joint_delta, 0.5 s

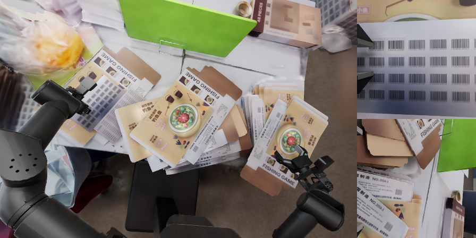R joints 22 -22 -42 -132 -6 55 59, 355 -432 218, 75 32 -58, 36 -93 -4, 107. L joints 91 119 54 -65 64 43 -31, 412 540 43, 1 0 -100, -50 -87 0, 35. Camera 298 197 939, 15 -15 -98, 13 -98 17

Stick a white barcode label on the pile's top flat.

L503501495519490486482499
